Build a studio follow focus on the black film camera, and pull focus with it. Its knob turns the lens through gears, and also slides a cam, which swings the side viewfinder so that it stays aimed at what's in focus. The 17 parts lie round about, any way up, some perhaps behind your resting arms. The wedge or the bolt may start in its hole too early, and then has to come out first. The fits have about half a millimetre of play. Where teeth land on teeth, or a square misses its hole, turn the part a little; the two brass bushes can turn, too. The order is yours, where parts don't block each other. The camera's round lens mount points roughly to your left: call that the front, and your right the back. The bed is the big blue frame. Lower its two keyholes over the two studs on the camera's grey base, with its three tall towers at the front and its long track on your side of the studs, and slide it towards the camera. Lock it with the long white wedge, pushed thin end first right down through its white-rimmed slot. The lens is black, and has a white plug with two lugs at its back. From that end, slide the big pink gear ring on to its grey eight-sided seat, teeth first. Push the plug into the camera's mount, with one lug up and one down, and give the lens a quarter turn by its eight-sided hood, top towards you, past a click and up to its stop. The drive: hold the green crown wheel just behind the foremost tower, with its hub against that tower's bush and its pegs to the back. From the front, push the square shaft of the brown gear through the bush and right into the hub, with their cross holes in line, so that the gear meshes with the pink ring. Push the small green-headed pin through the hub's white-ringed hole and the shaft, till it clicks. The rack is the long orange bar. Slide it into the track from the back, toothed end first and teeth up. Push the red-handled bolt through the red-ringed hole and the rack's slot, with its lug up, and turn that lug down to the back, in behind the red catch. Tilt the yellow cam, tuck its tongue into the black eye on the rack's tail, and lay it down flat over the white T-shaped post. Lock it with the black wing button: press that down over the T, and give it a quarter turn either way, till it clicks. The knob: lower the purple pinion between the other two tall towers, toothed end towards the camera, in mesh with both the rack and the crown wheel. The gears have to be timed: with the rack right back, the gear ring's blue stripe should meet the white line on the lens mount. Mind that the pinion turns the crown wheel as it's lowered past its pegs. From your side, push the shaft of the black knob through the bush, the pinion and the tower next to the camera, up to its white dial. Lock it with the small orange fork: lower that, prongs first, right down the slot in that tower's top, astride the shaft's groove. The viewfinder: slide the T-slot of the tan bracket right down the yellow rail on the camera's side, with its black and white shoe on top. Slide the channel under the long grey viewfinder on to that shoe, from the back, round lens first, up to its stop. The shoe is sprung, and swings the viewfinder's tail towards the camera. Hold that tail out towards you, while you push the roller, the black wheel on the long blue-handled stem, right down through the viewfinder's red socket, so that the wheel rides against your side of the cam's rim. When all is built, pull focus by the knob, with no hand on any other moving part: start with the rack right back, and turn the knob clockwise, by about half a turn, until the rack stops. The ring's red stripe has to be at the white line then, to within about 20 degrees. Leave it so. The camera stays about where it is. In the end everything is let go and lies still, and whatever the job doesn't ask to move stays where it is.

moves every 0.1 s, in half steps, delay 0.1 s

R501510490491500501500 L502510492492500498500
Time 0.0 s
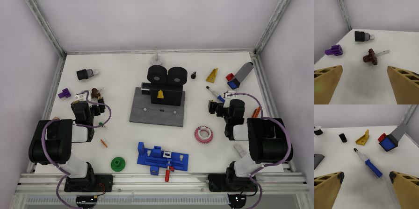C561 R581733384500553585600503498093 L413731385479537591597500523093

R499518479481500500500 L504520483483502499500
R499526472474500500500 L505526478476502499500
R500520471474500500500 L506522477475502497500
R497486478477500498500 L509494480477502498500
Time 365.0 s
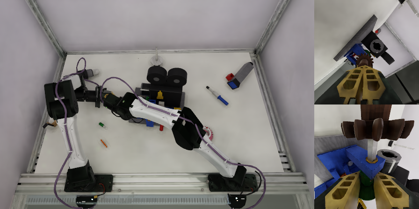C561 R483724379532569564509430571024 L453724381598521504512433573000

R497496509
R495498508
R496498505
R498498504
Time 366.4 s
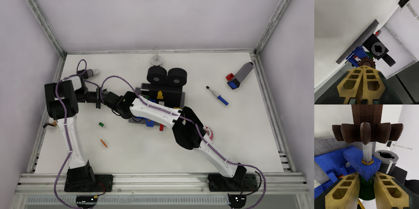C561 R483723381531569565510429570024 L453727382597523505512432573000

R501504502 L521478491
R501504502 L517478496
R501504502 L515478497
R501504502 L514478496
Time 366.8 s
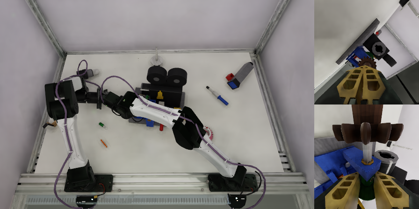C561 R483723381531569565509429570024 L454727381597523505512432573000

R500504500 L514478496
R500504500 L512478497
L507482500
L502488503
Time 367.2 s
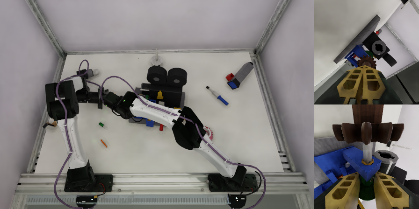C561 R483724381531568566509429570024 L456726380597522504512433573000

L498496501
hold
hold
hold
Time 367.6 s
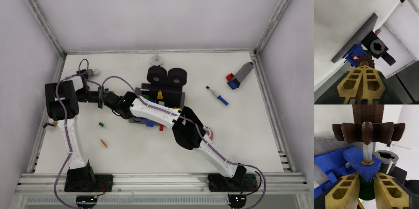C561 R483724381531568566509429570024 L456724381598522505511432573000

R496502501 L501502502
R492502503501504502490
R492502503 L506502501
R493502504 L508502502
R495502503 L512500500
R493502504 L513496501
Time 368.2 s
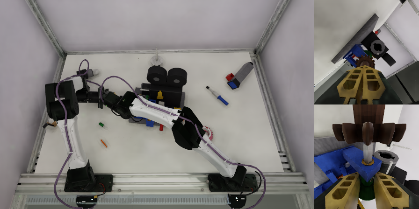C561 R483724381532568565509429570024 L456725381598522505511433573000

R493502504 L514496503
R495502503 L514496503
R495502503 L516498502
R493502504 L517500501
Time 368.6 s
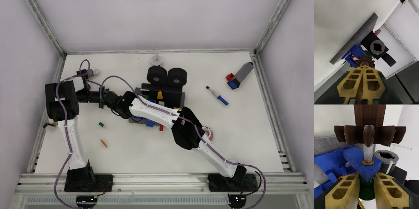C561 R483724381533568565509429570024 L457725381597522506511433573000

R493502504 L522500500
R495502503 L523500499
R493502504 L527498497
R495502503 L531498496502506499500
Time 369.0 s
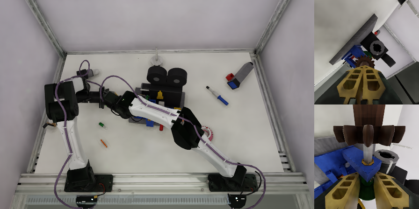C561 R483724381533568565510429570024 L457725381597522507510433573000

R493502504 L532498494502508499500
R495502503 L533498493500508500500
R495502503 L532498491499508498500
R495502503 L532498491502508499500
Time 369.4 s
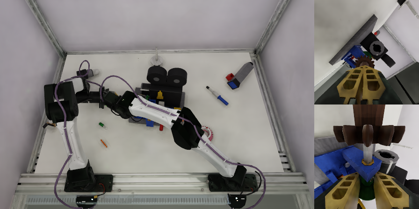C561 R483724381533568565510429570024 L457725381597523508509433573000

R494502502 L532498491501510497500
R495502503 L532498491501510497500
R495502503 L532498491499510498500
R495502503 L532498491499510498500
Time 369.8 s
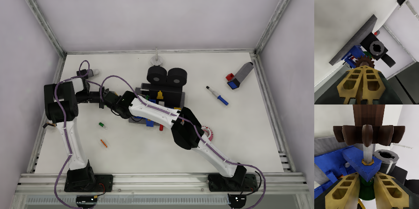C561 R483724381533568565510429570024 L457725381597523508509432573000

R495502503 L532498491499510498500
R495502503 L532498491499510498500
R495502503 L532498491499510498500
R495502503 L532498491499510498500
R495502503 L532498491499510498500
R495502503 L532498491499510498500
R494502502 L532498491499510498500
R495502503 L532498491499510498500
R495502503 L532498491499510498500
R495502503 L532498491499510498500
R495502503 L532498491499510498500
R495502503 L531494485496510498500
R495502503 L529492479496512498500
R495502503 L521492481495512496500
R495502503 L515494486493512497500
R494502502 L503502498496510498500
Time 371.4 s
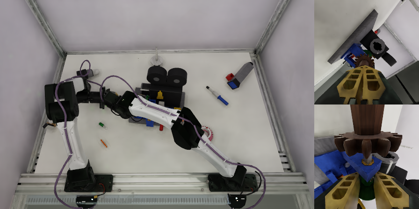C561 R483724381533568565510429570024 L459723380597522506510432572000

R494502502 L498516501493506500500
R495502503 L499522498491504501500
R495502503 L499522496491504501500
R495502503 L498520494493504500500
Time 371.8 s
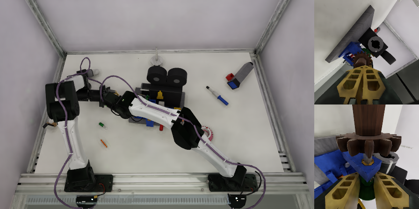C561 R483724381533568565510429570024 L459721380598521505511431571000

R494502502 L498520494493504500500
R495502503 L498520494494504502500
R495502503 L498520497491502501500
R495502503 L498520497491502501500
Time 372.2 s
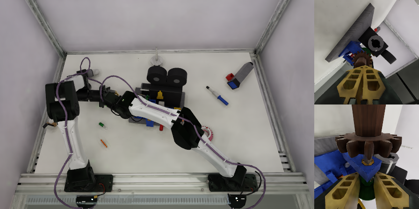C561 R483724381533568565510429570024 L459721380598521504511430571000

R494502502 L497520495491502501500
R494502502 L498520497491502501500
R495502503 L501522497491502501500
R495502503 L502522496491502501500
R495502503 L503520498491502501500
R494502502 L505520497491502501500
R495502503 L508520497491502501500
R495502503 L509520496491502501500
R495502503 L511520495494502502500
R494502502 L513520494494502502500
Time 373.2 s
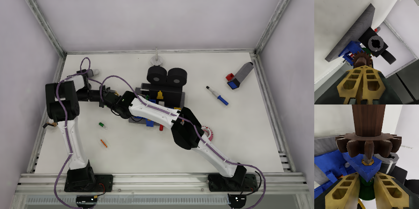C561 R483724381533568565510429570024 L459721380598521504511431572000

R494502502 L515518493
R495502503 L513516491497504502500
R495502503 L513512491497506502500
R495502503 L513512491498506504500
